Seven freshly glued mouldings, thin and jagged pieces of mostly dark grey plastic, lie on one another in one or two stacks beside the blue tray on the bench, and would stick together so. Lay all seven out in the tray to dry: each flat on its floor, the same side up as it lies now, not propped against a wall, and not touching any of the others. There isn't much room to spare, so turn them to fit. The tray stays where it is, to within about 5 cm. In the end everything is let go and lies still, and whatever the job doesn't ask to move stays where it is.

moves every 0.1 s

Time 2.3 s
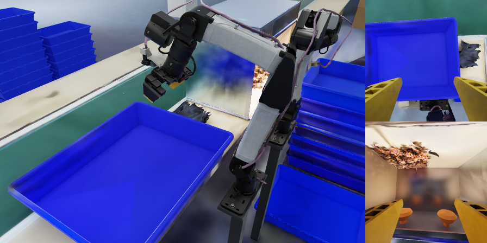C534 R616616552432555548444504417094 L484599430464590526557499582094

L500502503498503500479
L501504507497505500480
L501509515493512500469
L502514523489519500479
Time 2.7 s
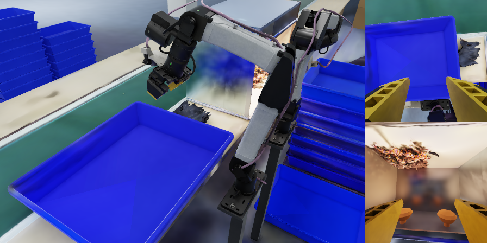C534 R616616552432555548444504417094 L484600433466590525562501579060

L502521532485528500468
L502525537482533500479
L502527541482538502486
L501526542483540503500
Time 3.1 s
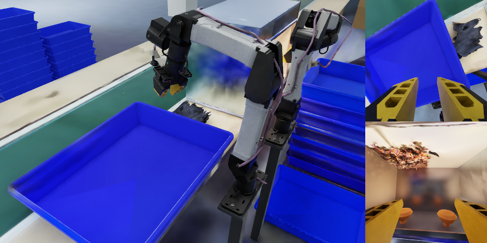C534 R616616552432555548444504417094 L487609446477595520585510552033

L501525542486541505500
L501526543488542506500
L500527545490543507500
L501530546490544507500
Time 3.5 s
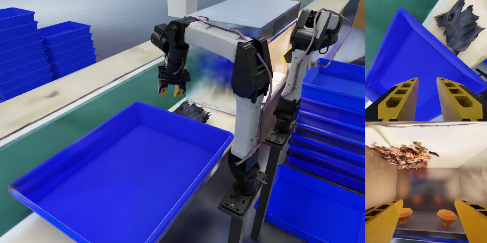C534 R616616552432555548444504417094 L488617460481597518598517511032

L501534547491544508500
L501536548491544509500
L500536549490544509500
L499536550489543508500
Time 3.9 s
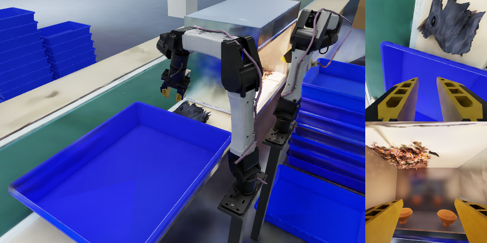C534 R616616552432555548444504417094 L490630475483597516592521467032

L496534550484541503500
L494527550481539499500
L493521542480533496500
L500522526477528492500
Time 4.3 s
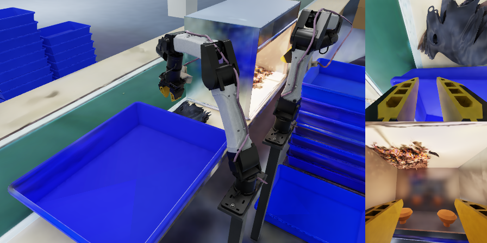C534 R616616552432555548444504417094 L486640494487599507573515434032

L506521505479519491500
L510519493482513492500
L513512484486508493500
L511503487491505496500
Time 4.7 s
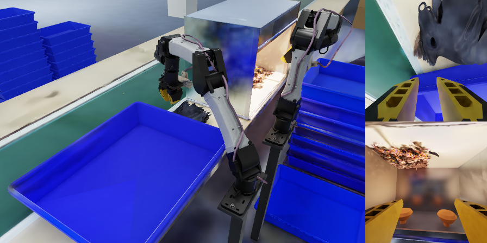C534 R616616552432555548444504417094 L486646496492600496566502424032

L508500492494503497500
L506500494496502498500
L506500495496502498500
L506502495496502498500
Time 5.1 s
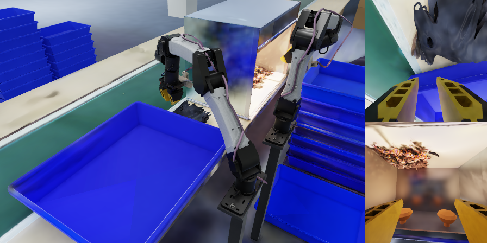C534 R616616552432555548444504417094 L487645495493600494565500424032

L505501496497502498500
L503502497498501499500
L501502498
hold
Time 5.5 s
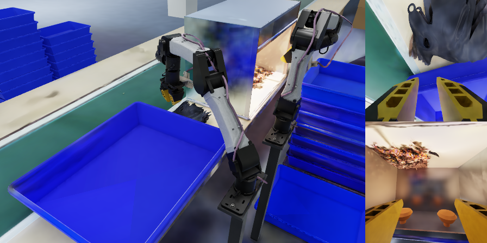C534 R616616552432555548444504417094 L488645495494600492564498423032

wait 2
L500505500497500502500
L500509500495500504500
L501520500492500507500
L500529500489500510500
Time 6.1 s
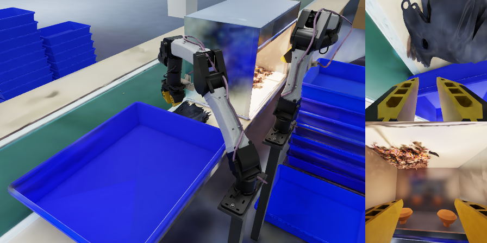C534 R616616552432555548444504417094 L488648494490599487562496422032

L499532500492499509500
L496533501495498507500
L494525501499497505500
L492516503502497504500
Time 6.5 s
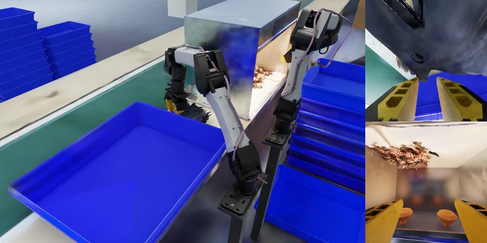C534 R616616552432555548444504417094 L490658494486597479561492421032

L493509504503497503500
L494505503503497502500
L495502502502497502500
L496501500501497502500
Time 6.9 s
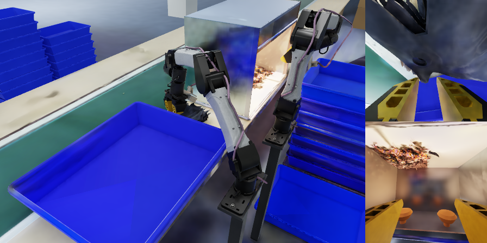C534 R616616552432555548444504417094 L489659495485597481561494421032

L497501500501497501500
L497501499501497501500
L498501500501497501500
hold
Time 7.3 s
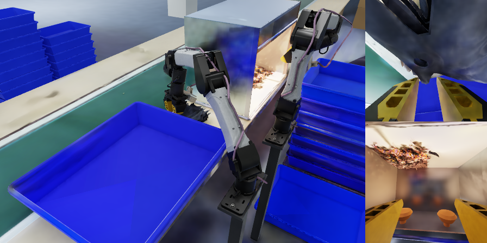C534 R616616552432555548444504417094 L489660495484597481562495422032

hold
hold
hold
L499501499
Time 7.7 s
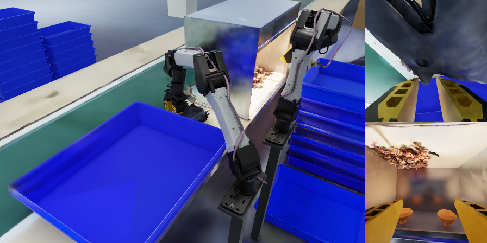C534 R616616552432555548444504417094 L489660495484597481563495423032

L499503499
L499503499
hold
L499498500
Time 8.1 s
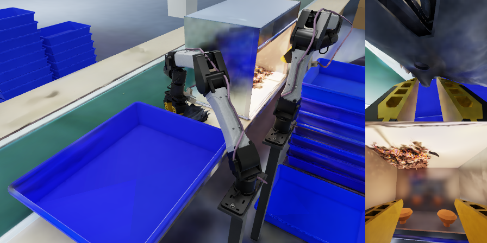C534 R616616552432555548444504417094 L489661495484597480563495423032

L499498500
L499498500500500500492
L499498500500500500492
L499498500500500500484
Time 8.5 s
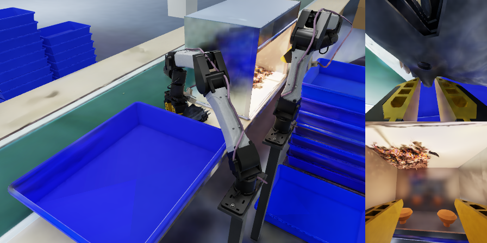C534 R616616552432555548444504417094 L489661495484597480563495423024

L499498500500500500484
L499498500500500500486
L499498500500501500492
L499498500500501500492
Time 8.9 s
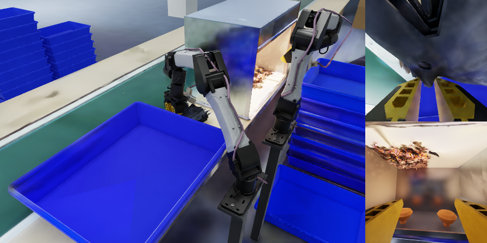C534 R616616552432555548444504417094 L489661494484597480563495423022

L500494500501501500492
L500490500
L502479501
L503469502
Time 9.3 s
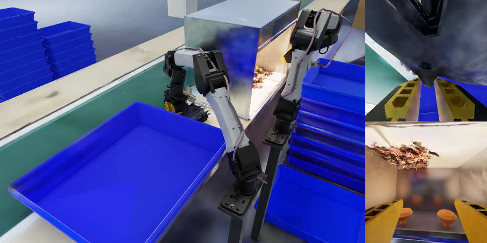C534 R616616552432555548444504417094 L488658495484597481563496423019

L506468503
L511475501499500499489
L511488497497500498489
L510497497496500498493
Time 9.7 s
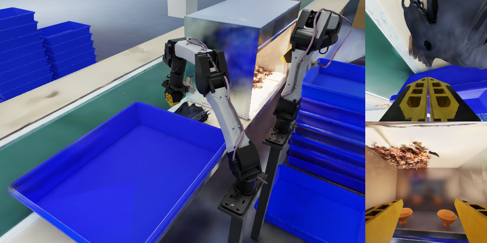C534 R616616552432555548444504417094 L488649496482597484564498423000

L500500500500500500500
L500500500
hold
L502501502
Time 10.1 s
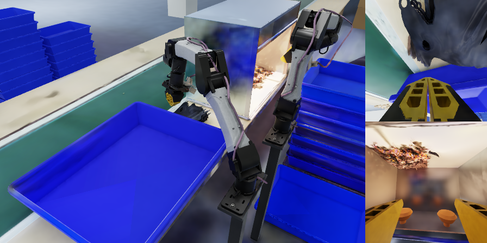C534 R616616552432555548444504417094 L488649495483597483563498423000

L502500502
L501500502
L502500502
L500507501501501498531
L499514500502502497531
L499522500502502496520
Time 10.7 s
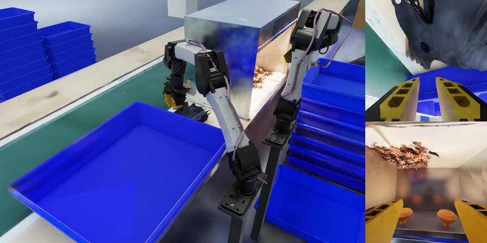C534 R616616552432555548444504417094 L488653494484597481563496423029

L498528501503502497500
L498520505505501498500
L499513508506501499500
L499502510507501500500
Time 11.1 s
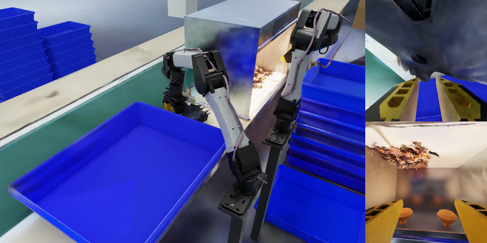C534 R616616552432555548444504417094 L488661493486597480563494423029

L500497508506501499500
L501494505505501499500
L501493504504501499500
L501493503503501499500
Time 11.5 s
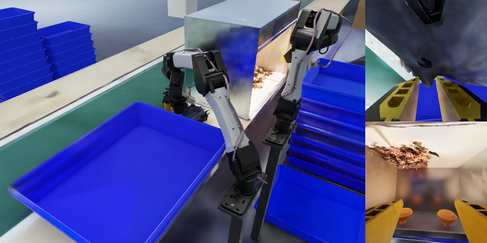C534 R616616552432555548444504417094 L488662494485597483563496422029

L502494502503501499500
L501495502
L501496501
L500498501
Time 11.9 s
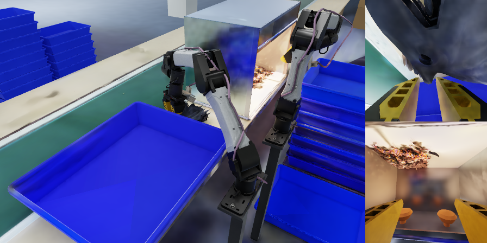C534 R616616552432555548444504417094 L488660495485598485562498422029

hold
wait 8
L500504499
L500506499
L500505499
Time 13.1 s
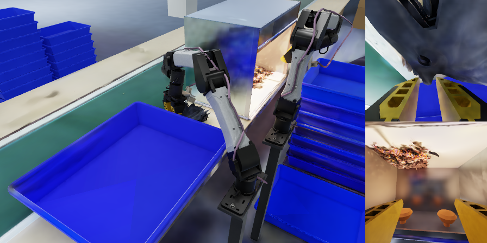C534 R616616552432555548444504417094 L488661495486598485562497422029

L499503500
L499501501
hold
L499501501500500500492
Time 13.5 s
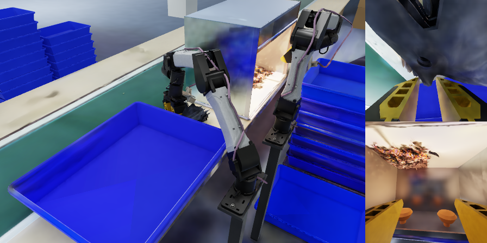C534 R616616552432555548444504417094 L488661495486598485562497422028

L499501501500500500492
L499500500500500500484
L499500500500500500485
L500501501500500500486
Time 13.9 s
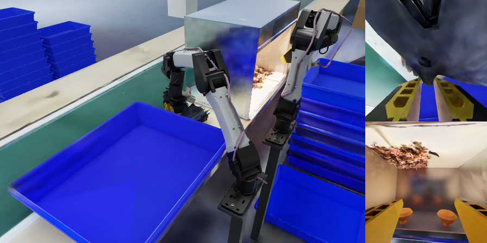C534 R616616552432555548444504417094 L488661495486598485562497422021

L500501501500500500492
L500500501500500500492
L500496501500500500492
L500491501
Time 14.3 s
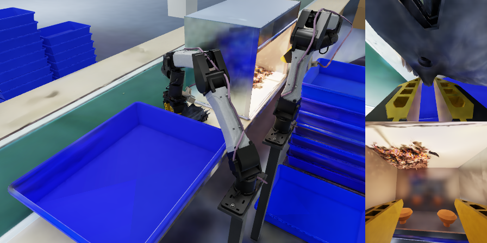C534 R616616552432555548444504417094 L488661495486598485562497422021

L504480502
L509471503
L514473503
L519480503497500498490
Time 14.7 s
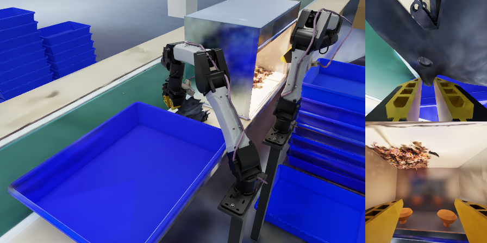C534 R616616552432555548444504417094 L488652497484598489562501422021

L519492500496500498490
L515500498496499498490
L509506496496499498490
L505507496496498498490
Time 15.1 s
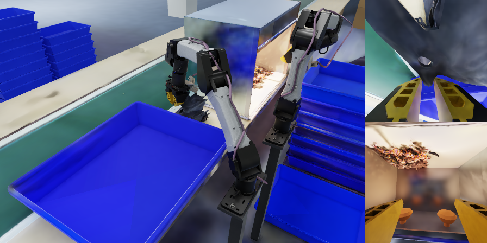C534 R616616552432555548444504417094 L491650498484598488561500421021

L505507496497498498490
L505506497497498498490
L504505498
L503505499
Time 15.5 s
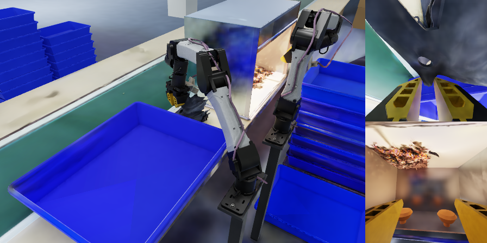C534 R616616552432555548444504417094 L491651497486598485562497422021

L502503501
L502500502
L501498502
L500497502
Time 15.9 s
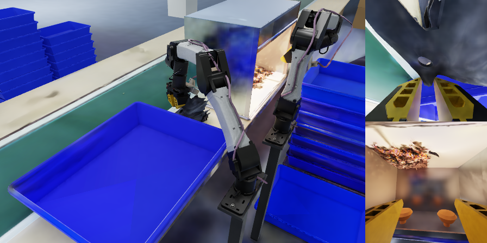C534 R616616552432555548444504417094 L492652497487598484563496422021

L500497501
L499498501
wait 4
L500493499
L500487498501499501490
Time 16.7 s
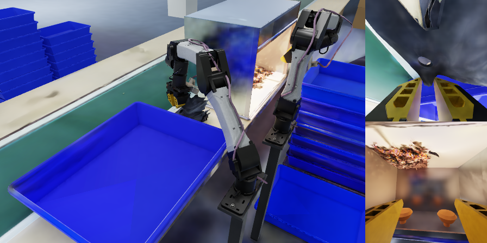C534 R616616552432555548444504417094 L492651497486598485563497422021

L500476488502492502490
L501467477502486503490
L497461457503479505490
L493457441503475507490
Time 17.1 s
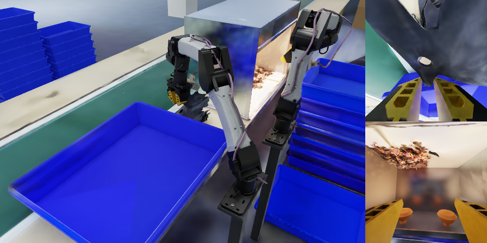C534 R616616552432555548444504417094 L493644490487598484571498430021

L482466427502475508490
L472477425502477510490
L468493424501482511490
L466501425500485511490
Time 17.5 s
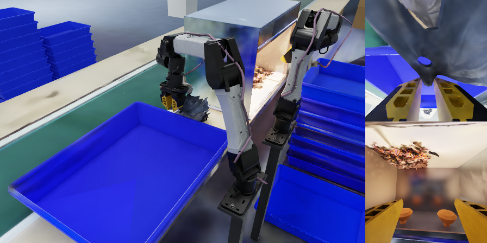C534 R616616552432555548444504417094 L488638465487597480586501449020

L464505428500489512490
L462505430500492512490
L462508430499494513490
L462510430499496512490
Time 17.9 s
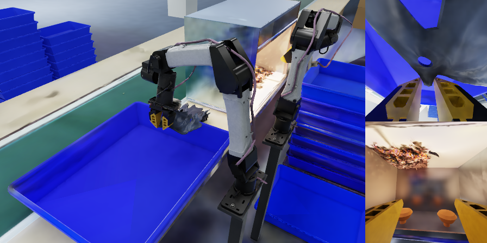C534 R616616552432555548444504417094 L479641441484596477592506462020

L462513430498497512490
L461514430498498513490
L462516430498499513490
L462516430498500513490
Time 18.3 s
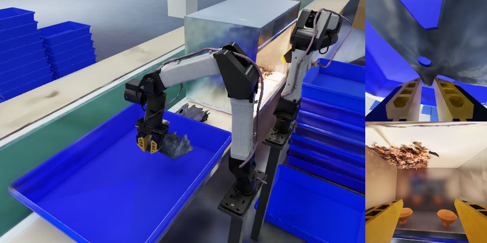C534 R616616552432555548444504417094 L470648417481595475595512470020

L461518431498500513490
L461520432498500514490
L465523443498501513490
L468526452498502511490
